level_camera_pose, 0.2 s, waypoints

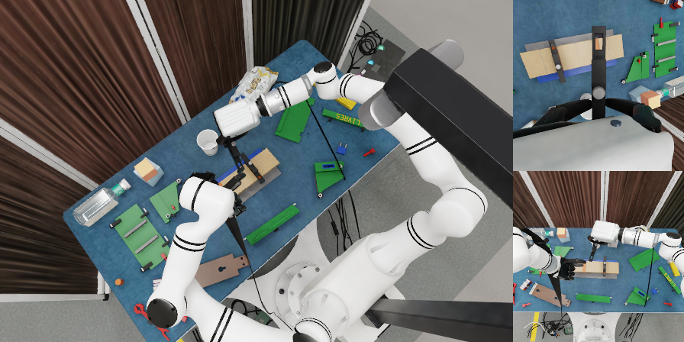R -76 902 406, -20 96 -20, -85 -27 -45, 15, tips -10 81 127, -8 120 133, -15 88 81, -33 87 76, -52 92 73. L -39 873 283, 55 33 77, -31 93 -18, 34, tips -7 70 138, -6 126 145, 6 89 89, 23 90 84, 42 97 82. Camera 1201, 0 94 33, 100 0 0
R481725351480596480415473455015t500500500i500500500m500500500r500500500l500500500 L490718321555533577469593482034t500500500i500500500m500500500r500500500l500500500

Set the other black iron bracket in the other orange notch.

R483714351493599492408491462000 L491712322545526585492596474041t500501500i500499500
